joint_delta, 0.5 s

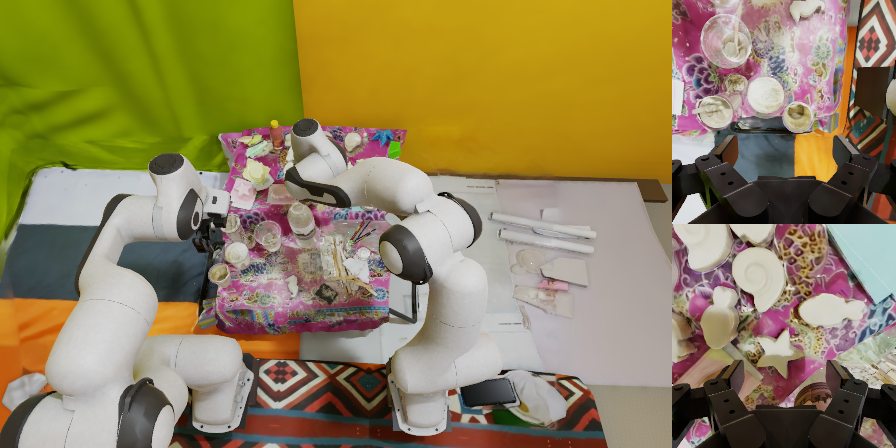R joints 11 26 23 -101 -16 129 39, 578 39 186, 9 0 -100, -67 -74 -6, 72. L joints 0 -40 0 -152 1 113 45, 337 304 306, 1 1 -100, -100 0 -1, 85. Camera -130 -44 1231, 48 0 -88, 1 -100 0

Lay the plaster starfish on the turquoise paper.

R499513500501494511484499
